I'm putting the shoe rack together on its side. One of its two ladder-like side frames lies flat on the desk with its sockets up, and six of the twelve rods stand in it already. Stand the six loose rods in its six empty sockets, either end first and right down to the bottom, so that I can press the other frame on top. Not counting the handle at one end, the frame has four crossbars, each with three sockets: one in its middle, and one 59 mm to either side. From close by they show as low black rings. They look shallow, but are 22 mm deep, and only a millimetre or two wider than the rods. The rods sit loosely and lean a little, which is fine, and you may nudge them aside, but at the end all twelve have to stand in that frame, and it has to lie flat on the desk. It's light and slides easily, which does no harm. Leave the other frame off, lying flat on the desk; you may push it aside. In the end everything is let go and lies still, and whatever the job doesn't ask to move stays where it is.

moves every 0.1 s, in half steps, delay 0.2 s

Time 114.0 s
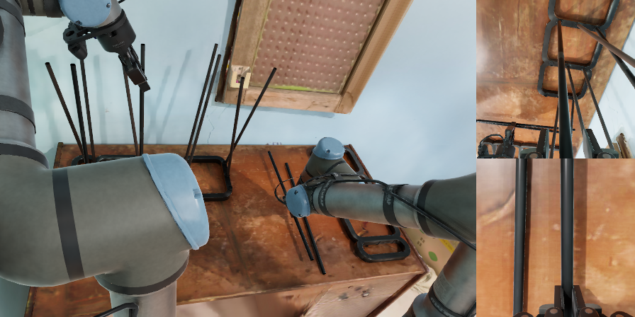C544 R596722421498600503403499476011 L470625431540590516464500593045

R498466496521484512490 L500472502
R498466496521484512490 L500468502
R500466494521486512490 L500466502
R500466494519486509490 L500468500
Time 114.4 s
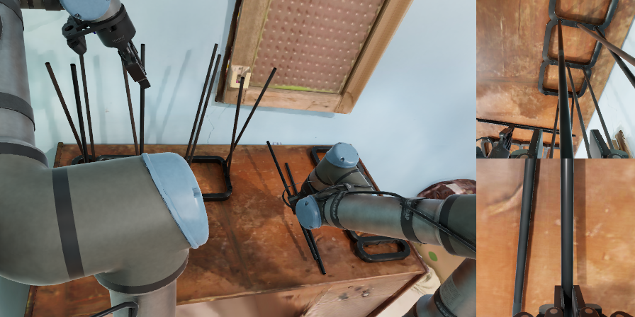C544 R596716420491598515406496467011 L470621431540590516464500593046

R500466494519486509490 L500468500
R498466494521486512490 L500468502
R498478496514492507490 L500478502
R500478496514490507490 L500478502
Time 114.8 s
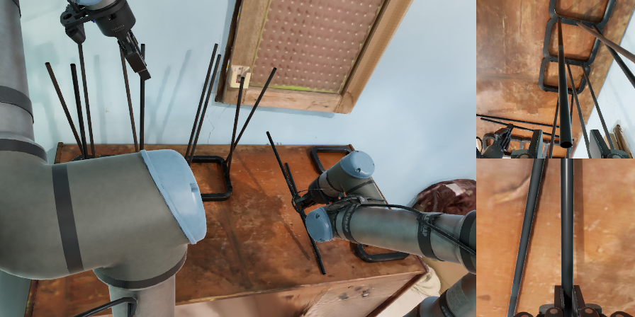C544 R596710419483595526409495459011 L470615431540590516464500593046

R500474496516488507490 L502476500
R500466494523484512490 L504466500
R498466494521486512490 L506468498
R501466492521486512490 L510470497
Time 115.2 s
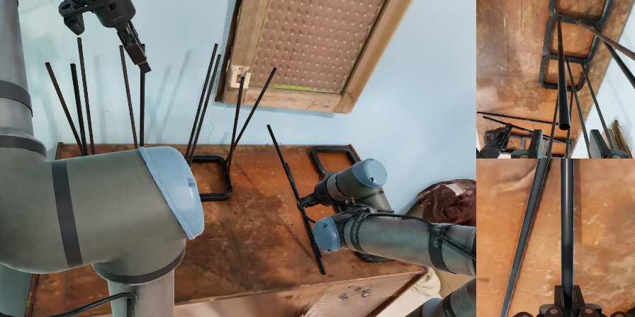C544 R596706418476591534413495452011 L470610431540590516464500593046

R499466492521484512490 L510470497
R501466492521484512490 L510470497
R501466492521486512490 L510468497
R501466492521486512490 L510468497
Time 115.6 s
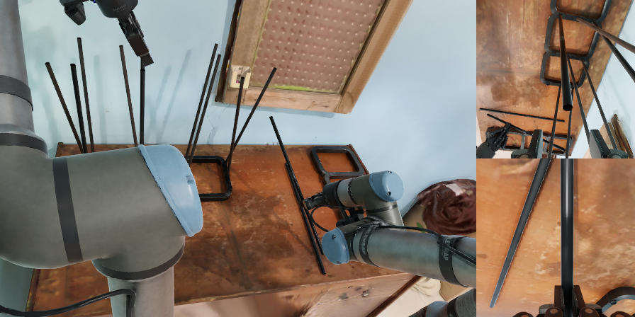C544 R596700417466584543418496443011 L472605430540590516464500593046

R501466490521486510490 L510468497
R501466492521486510490 L510468497
R501466490519486509490 L510470497
R500478494514490507490 L506480498
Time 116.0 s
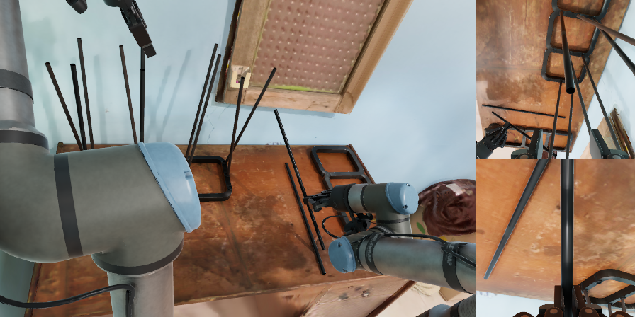C544 R596694415457575550423499436011 L473599429540590516464500593046

R500492496506496502490 L504492500
R498500500
hold
hold
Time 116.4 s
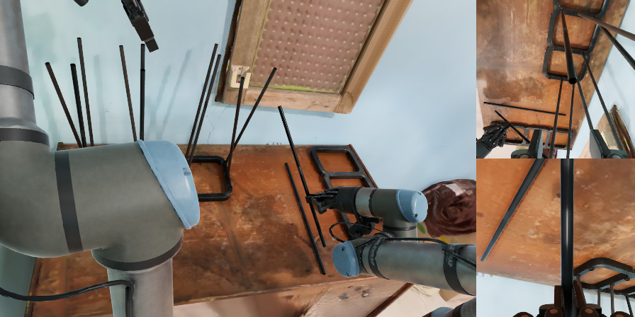C544 R596692415453571552426500433011 L474596429540590516464500593046

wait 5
R496498504500498502490
R481492511504498504490
R460484519507494509490
R436474527513492513490
R417468532517488519490
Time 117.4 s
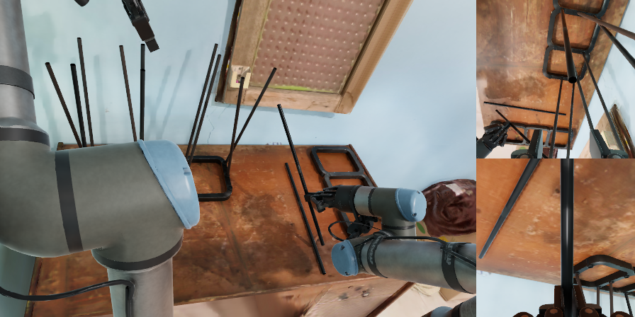C544 R593690416450568553427500432011 L474596429540590516464500593046

R399462531520486524490
R386460526520484526490
R376458517522480528490
R371460507522478530490
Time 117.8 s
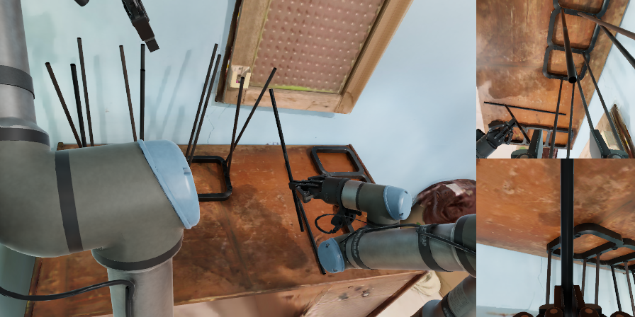C544 R576683422438554556433499426011 L474596429540590516464500593046

R372464493522476532490
R375468479520476532490
R384474465520474532490
R393478454520474530490
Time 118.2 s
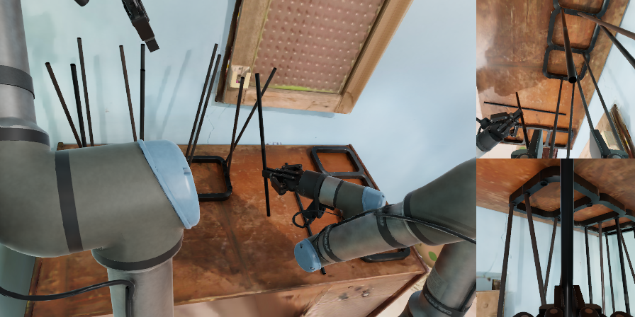C544 R553676422421533552444498417011 L474596429540590516464500593046

R408484447518476529490
R420490442514478525490
R436496443510480523490
R450500448509482519490
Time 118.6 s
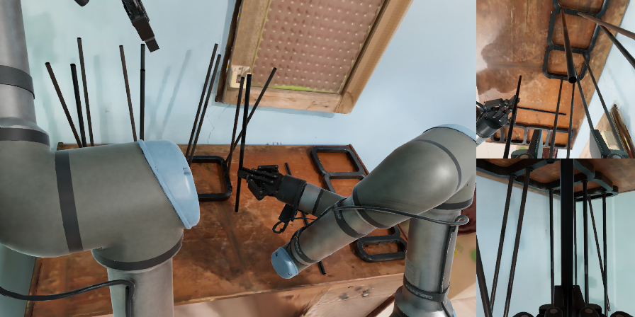C544 R535672413410511542458499409011 L474596429540590516464500593046

R467502459507486515490
R480502474505490508490
R491502489
R496502498
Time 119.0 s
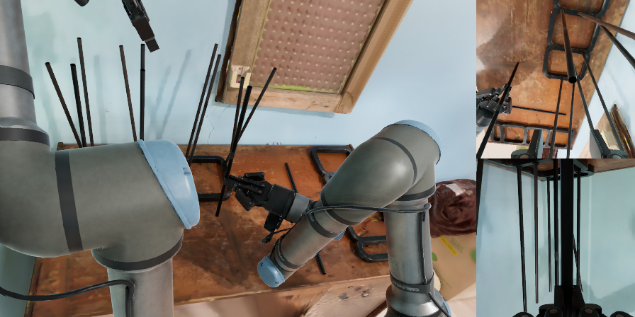C544 R528672405406500533467500406011 L474596429540590516464500593046

hold
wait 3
L533496490
L611490460498500502500
L705486415
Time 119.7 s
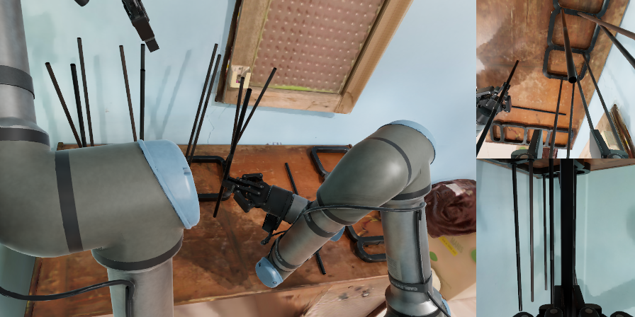C544 R528672405405500532468500405011 L475596429540590516464500593046

L752488372
L731496357
L659500385
L573502441
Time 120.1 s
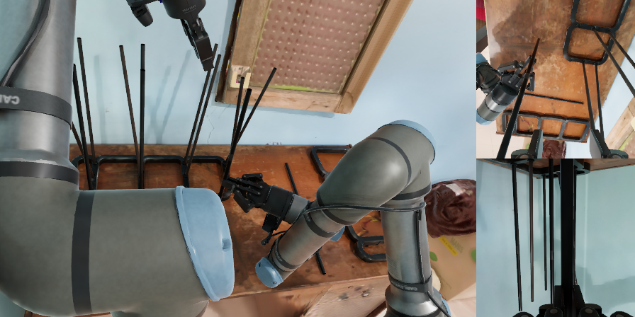C544 R528672405405500532468500405011 L515595410540591515465500594046

L517500485
hold
hold
hold
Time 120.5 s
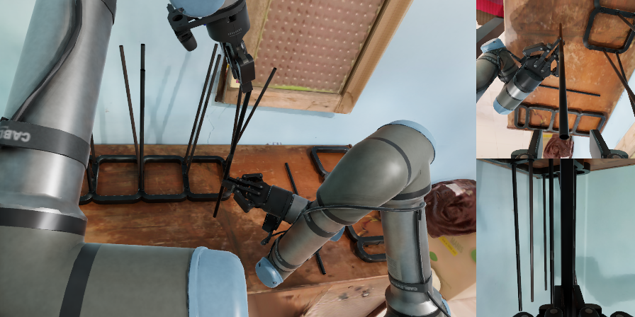C544 R528672405405500532468500405011 L524595402540591515465500594046

L510528507
L531580512502500502500
L543602511
L530566504
L510518501
hold
